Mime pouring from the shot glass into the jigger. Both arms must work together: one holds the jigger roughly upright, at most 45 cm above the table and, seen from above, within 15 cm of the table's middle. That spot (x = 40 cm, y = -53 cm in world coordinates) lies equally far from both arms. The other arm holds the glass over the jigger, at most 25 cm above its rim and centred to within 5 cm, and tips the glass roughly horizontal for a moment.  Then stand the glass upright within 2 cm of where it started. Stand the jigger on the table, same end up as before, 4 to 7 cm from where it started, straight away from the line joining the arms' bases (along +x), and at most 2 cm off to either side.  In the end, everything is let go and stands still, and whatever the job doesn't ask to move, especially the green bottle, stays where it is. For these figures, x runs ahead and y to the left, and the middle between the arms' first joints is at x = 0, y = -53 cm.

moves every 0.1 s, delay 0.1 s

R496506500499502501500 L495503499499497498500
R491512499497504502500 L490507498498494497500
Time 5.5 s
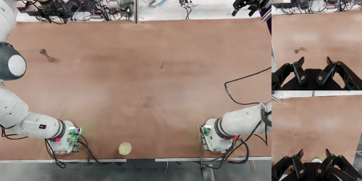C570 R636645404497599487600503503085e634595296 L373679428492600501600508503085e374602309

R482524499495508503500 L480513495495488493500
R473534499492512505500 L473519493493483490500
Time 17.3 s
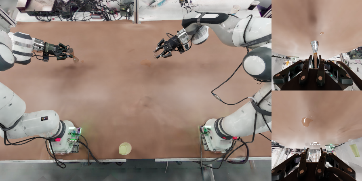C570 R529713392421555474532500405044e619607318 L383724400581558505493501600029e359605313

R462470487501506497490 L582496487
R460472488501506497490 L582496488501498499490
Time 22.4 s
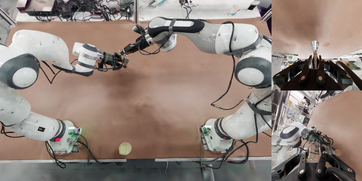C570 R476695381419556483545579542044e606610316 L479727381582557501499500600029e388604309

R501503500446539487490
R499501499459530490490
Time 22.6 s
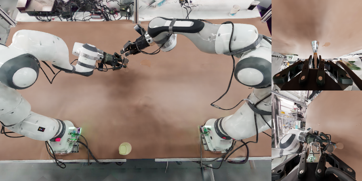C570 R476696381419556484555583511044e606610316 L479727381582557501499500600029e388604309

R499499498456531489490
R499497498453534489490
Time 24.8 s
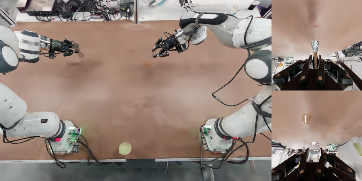C570 R527711392421557477528500404044e619606315 L387721410580558515484497599029e363605313

R538536499500496499490 L416505516499503499490
R535542499500496499490 L416506516499503499490
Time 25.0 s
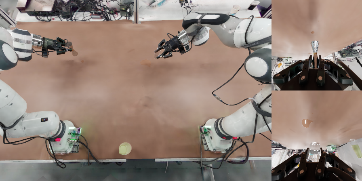C570 R533715392421556477528501404044e620607317 L374721414580558517482496598029e359608316

R533545499499495498490 L415507516499504499490
R530547499499495498490 L415510516499504499490
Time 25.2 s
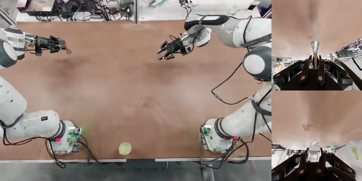C570 R538721393421556476529501404044e621609320 L362721418580558519481495598029e354612320

R526548500499495498490 L414513516499503499490
R521548501500495499490 L414519516498503499490
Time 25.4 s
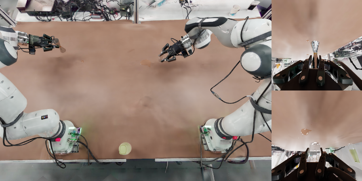C570 R542729392422557475531500405044e621611323 L349721422579558520480494598029e349617324

R518549502500495499490 L415524515497503499490
R514546502500495499490 L425534512497503499490
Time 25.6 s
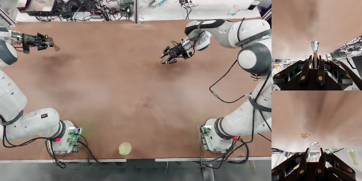C570 R545736392422556474532500405044e621615327 L336723425579557522478493597029e344623327

R511544503500496498490 L435542509496503499490
R508537503500497498490 L455546502496504499490
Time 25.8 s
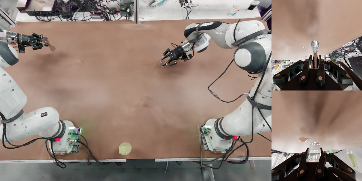C570 R546743392422556472534500406044e621618330 L325727429579557523478492597029e338632331

R506531503501497498490 L471546498496504499490
R505524503501498498490 L484537495496504498490
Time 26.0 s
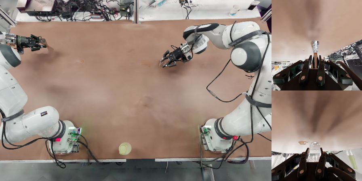C570 R547748392422555471534500406044e621622333 L319734430578558522478492597029e333641333

R505518503501498497490 L491527492496504498490
R505513503501499497490 L493515491497503498490
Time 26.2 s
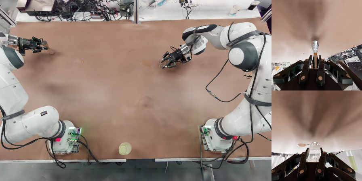C570 R547751392422555470535499406044e621624335 L317741431578558521479493597029e331647335

R505510503502499497490 L493509489497502498490
R506508502502499497490 L493504487497502498490
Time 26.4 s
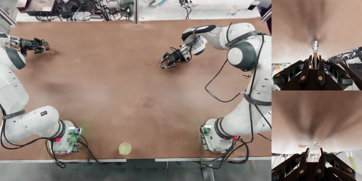C570 R547753392422555470535499406044e621625336 L317744432579558520480493598029e331650336

R505507501502499497490 L492503487497502498490
R505506501501499497490 L492503487497502498490
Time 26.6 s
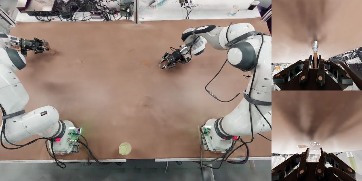C570 R547753393422555471535500406044e621626336 L317744432579558520480493598029e331650336

R505506501 L493503487497502498490
R505506501 L493503486497501498490
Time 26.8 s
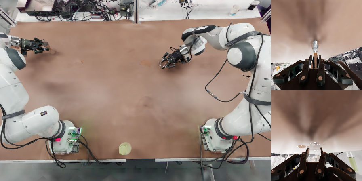C570 R547754393422555471535500406044e621626336 L317744432579558520480493598029e331650336

R505505501 L493503486497501498490
R505505501 L493503486497501498490
R505505501 L493503486497501498490
R505505501 L493503486497501498490
R505505501 L493503486497501498490
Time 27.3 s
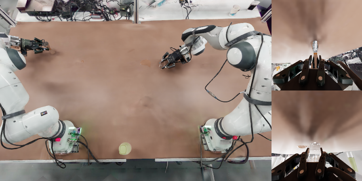C570 R547754393422555471535500406044e621626336 L317744432579558520480493598029e331650336

R504505500 L493503487497502498490
R503504500 L495503489498502499490
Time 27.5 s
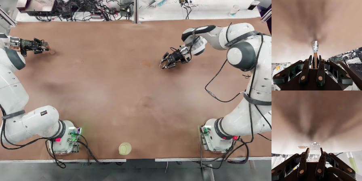C570 R548754393423556471535500406044e621626336 L317744431579558520480494598029e330650335

R501502500 L497502493
L500502497
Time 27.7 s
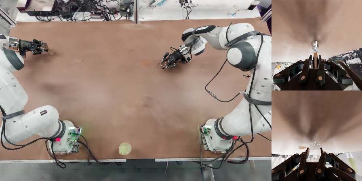C570 R548755393423557471535500406044e621626336 L315744430580557519480495598029e329651335

L501502498
L502502498
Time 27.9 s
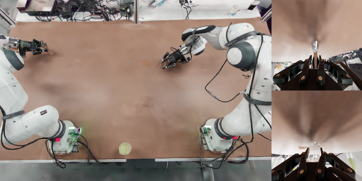C570 R548755393423557471536500407044e621626336 L315744429580557519480495598029e328651335

R500502499 L501502498
R500502499 L501502498
L501502498
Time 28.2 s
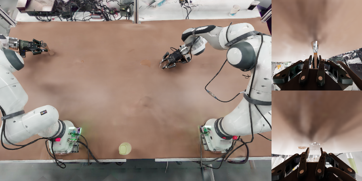C570 R548755393423557471536500407044e621626336 L315744429580557519480495598029e328651335

L501502498
L501502498
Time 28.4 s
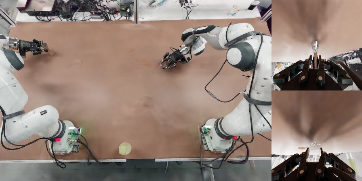C570 R548755393423557470536500407044e620626336 L315744429580557519480495598029e328651335

L501502498
L501502498
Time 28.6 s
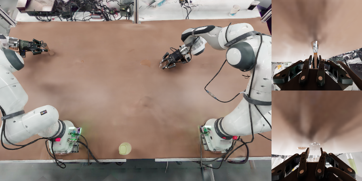C570 R548755393424557470536500407044e620626336 L315744429580557519481495598029e328651335

L501502498
L501502498
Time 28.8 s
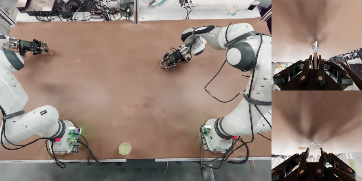C570 R548755393424557470536500407044e620626336 L315744429580557518481495598029e328651335

L501502498
R500499500500500500540 L501502498499500500540
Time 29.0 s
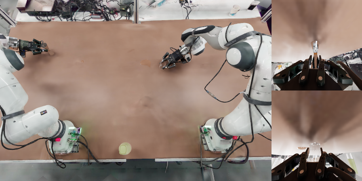C570 R548755393424557470536500407044e620626336 L315744429580557518481495598029e328651335

R500500500500500500540 L501502498499500500540
R500500500500500500540 L501502498499500500540
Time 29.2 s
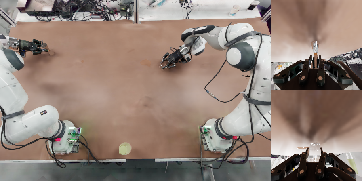C570 R548755393424557470536500407048e620626336 L315744429580557518481495598033e328651335

R500500500500500500533 L501500500500500499540
R500499500500500500521 L501497502500499499536
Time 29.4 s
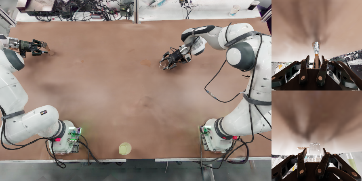C570 R548755393424557470536500407070e620626336 L316746428580558517482496598055e328652335

R500500500500500500508 L500496503501499500524
L499495504501499500513
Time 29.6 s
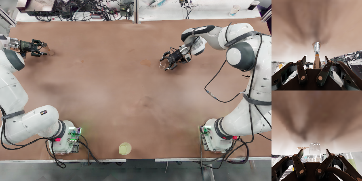C570 R548755393424557470536500407085e620626336 L316746428580557517482497598078e328652335

L499495504
L499495504
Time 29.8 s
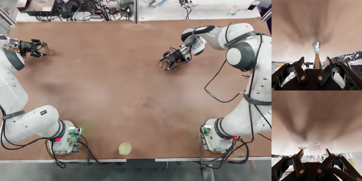C570 R548755393424557470536500407085e620626336 L316746428580557517482497598085e328652335

L499495504
L499495504
L499495503
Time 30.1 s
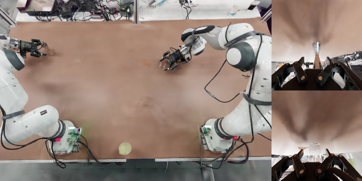C570 R548755393424557470536500407085e620626336 L316746428580557517482497598085e328652335

L500496503
L500497502
